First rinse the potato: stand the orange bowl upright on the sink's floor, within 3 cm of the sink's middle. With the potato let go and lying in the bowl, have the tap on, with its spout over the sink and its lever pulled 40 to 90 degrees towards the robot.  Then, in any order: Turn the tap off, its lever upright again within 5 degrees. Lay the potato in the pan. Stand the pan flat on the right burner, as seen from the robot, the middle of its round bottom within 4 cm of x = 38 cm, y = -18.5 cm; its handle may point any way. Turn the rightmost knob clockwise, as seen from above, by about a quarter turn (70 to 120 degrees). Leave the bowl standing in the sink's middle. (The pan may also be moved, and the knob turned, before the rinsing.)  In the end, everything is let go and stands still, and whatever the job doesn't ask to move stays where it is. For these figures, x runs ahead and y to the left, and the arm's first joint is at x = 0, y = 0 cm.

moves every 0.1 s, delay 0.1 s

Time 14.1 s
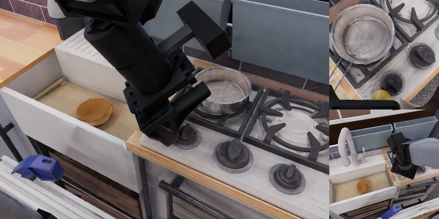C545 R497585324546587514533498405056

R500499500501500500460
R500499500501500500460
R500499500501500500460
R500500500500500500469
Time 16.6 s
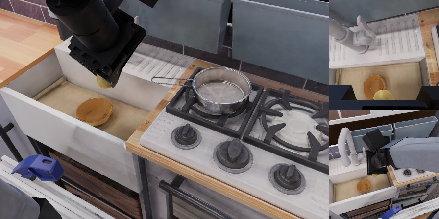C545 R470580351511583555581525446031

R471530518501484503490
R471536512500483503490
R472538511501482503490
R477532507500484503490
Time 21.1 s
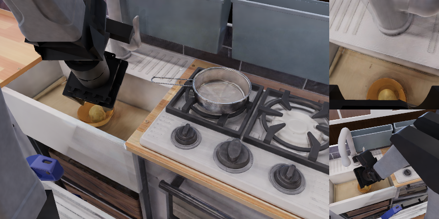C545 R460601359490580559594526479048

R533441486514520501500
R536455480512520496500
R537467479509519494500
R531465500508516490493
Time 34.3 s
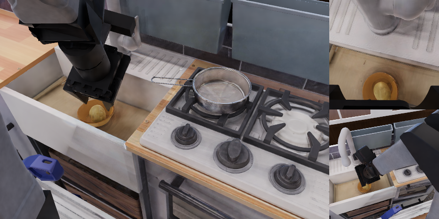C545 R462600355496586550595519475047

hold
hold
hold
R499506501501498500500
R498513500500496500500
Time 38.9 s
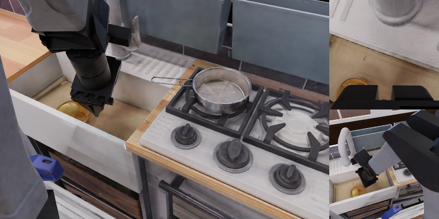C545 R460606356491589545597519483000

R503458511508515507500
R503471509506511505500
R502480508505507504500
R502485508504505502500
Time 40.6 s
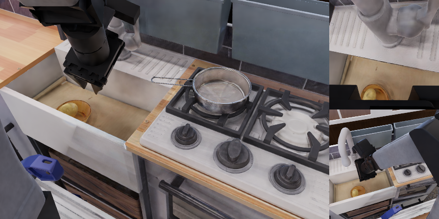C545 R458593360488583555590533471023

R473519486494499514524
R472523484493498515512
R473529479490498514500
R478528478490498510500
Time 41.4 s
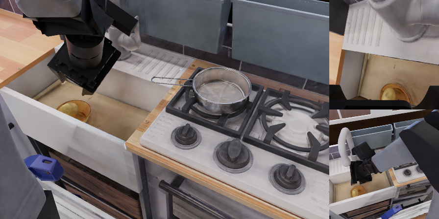C545 R449594362471578556581551471045

R487529481491498507500
R488528481491498507500
R490526481492498505500
R492523481492499503500
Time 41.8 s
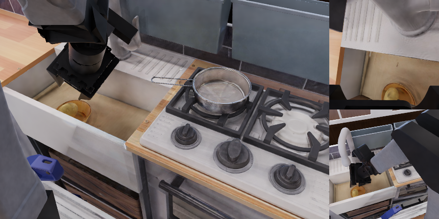C545 R447596362466577555578555471045

R494521481492499502500
R495521481493499501500
R496521482493499501500
R496521481493499501500
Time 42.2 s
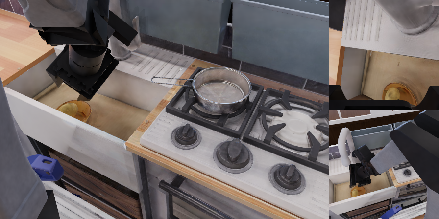C545 R446598361465577554577556471045

R496517485493499501500
R497510491496499501500
R497503497
R498501498
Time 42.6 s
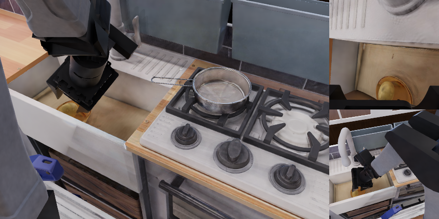C545 R445602358464579550577555468045

R499501498
hold
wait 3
R498507501
R496511502
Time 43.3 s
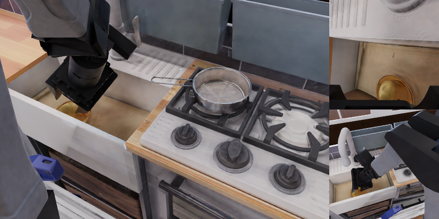C545 R445602358463579549577555468045

R495514503
R496509503
R498507504
R498505505
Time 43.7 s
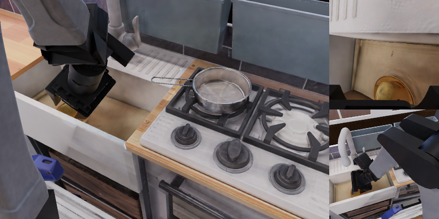C545 R443606357463579548577555468045

R498507506
R498507506
R499507507
R500503508
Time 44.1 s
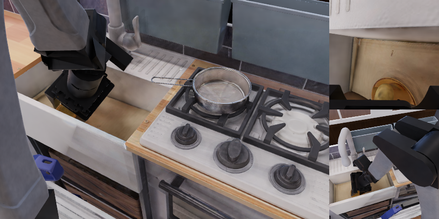C545 R442608358462579548577556468045

R501502507
R502502506
R502502506
R501501506
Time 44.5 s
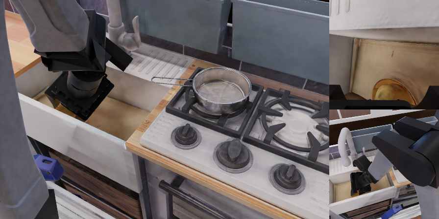C545 R442609358462579548576556468045

R502501506
R502501505
R502501504
R502501503
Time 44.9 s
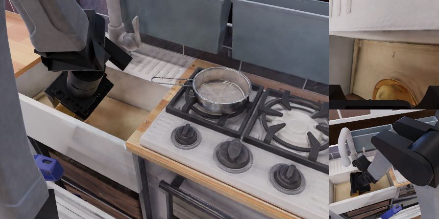C545 R441609359462579548576557468045

R502501502
R502501501
R502501501
R502500501
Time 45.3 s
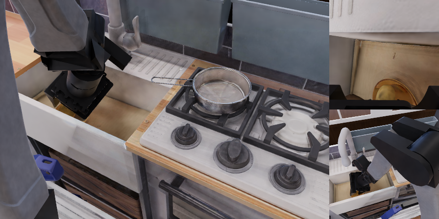C545 R441609359462579549576556468045

R502500501
R502500501
R502500501
R502500501
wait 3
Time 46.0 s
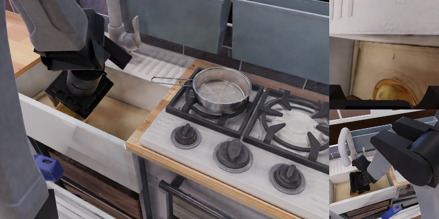C545 R442609360463579549577556468045

hold
R502501502500500500495
R503502504500500500495
R501501503500499500491
R499499501500499501491
R499499499500499501491
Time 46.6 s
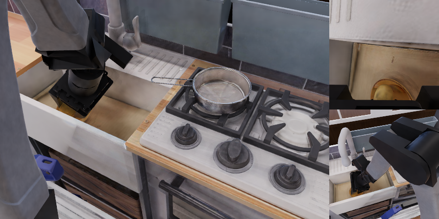C545 R442610361464579549577555468034

R498498499500499502491
R498498499500499502491
R497498499500499502491
R497498499500499502491
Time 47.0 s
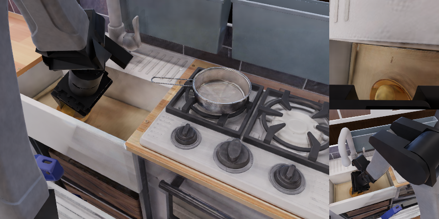C545 R442610361465580549578554468028

R498498499500499502495
R498498499500499501495
R506498499501498498495
R513497499502497495505
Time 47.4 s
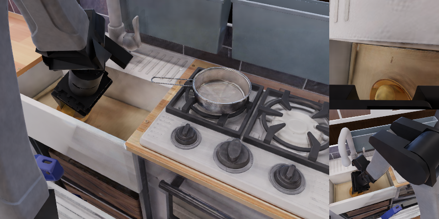C545 R443610361465580549578554468027

R520497499503497492500
R525496499503497489500
R529496499504496484500
R530496501506496481500
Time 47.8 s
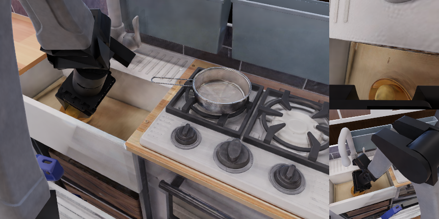C545 R446610360465580548581552472027

R524495503506497484500
R523495502505498483500
R522495500505498483500
R521494500505498483500
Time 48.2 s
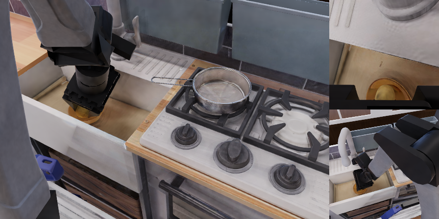C545 R451611361474582550589541478027

R515494498504498486500
R513493498504498487500
R513493498505498487500
R512492498505497487500
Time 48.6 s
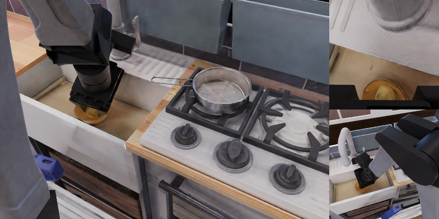C545 R456611361484584552593530481027

R510492498505497488500
R507492498504498491500
R504492498503498494500
R502492498503499496500
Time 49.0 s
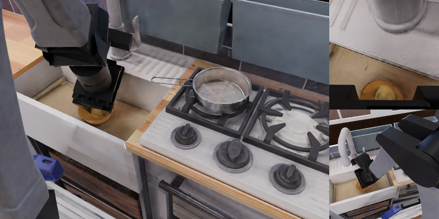C545 R459611361490584554596522484027

R500492498503499497500
R500492498502500498500
R500492498
R499492500
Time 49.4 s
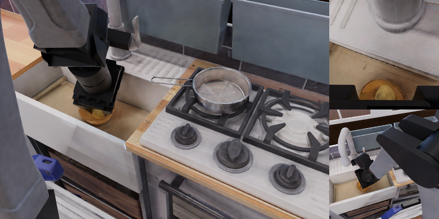C545 R460611360492584554597519484027

R497494501
R497497501
R498499500
hold
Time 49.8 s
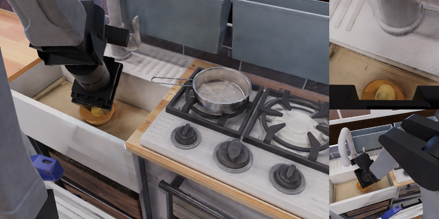C545 R460609360493583555597518485027

hold
R503480510505504503500
R506461520509508505500
R507445520510512507500
R508439517509515509500
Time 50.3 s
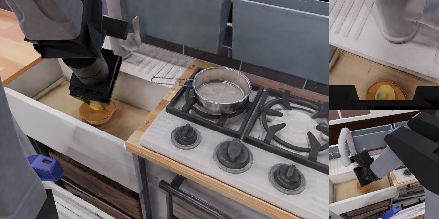C545 R459603362493581559596521483027

R517438505507515505500
R525437496507514501500
R534442483504512496500
R540447475502510493500
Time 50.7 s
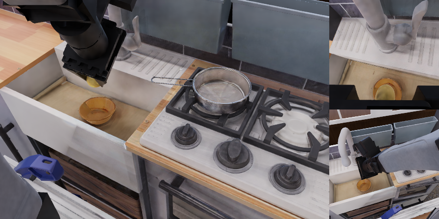C545 R463585358498579562593525472027

R543461478500508492500
R543469486501506492500
R543475490500505492500
R531480496501502494500
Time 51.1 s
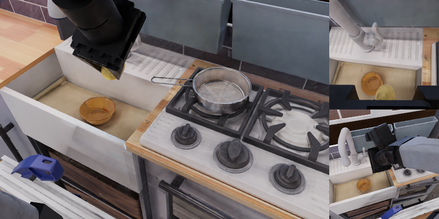C545 R477574347509580559591518462027

R533479499502502494500
R537479498501502494500
R545477496500503493500
R532480501502501495500
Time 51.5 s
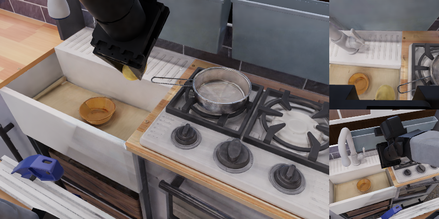C545 R488570343516581556590512457027

R533480504503500494500
R536482502503500495500
R544480501502502494500
R534484503502500495500
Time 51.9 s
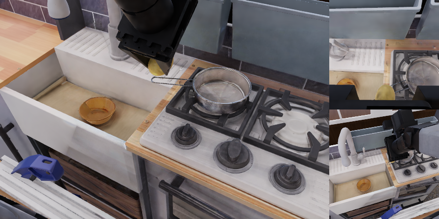C545 R497566342522580556589508455027

R534492504501500496500
R538500503501500496500
R547503503501501495500
R536501505501500496500
